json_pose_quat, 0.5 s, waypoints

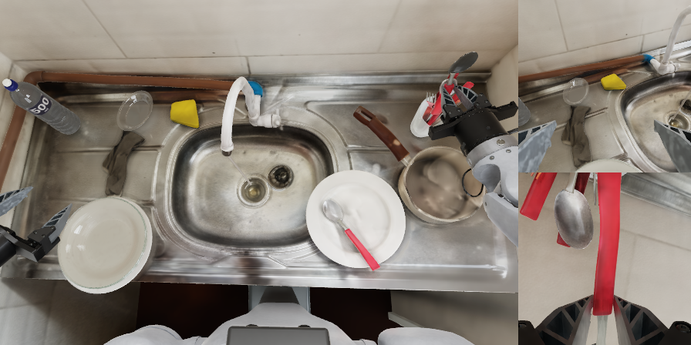R 477 -332 244, 93 17 -33, -25 95 -20, 15. L 253 403 285, 76 -29 -58, -37 -93 -1, 83. Camera 157 1 837, 26 5 -97, 0 -100 -6
{"right": {"position": [0.477, -0.332, 0.244], "rotation": [0.580, -0.160, 0.798, -0.008], "gripper": 0.015}, "left": {"position": [0.253, 0.403, 0.285], "rotation": [0.081, 0.872, -0.169, 0.453], "gripper": 0.083}}

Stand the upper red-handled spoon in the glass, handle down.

{"right": {"position": [0.476, -0.342, 0.234], "rotation": [0.581, -0.156, 0.799, -0.007], "gripper": 0.000}}
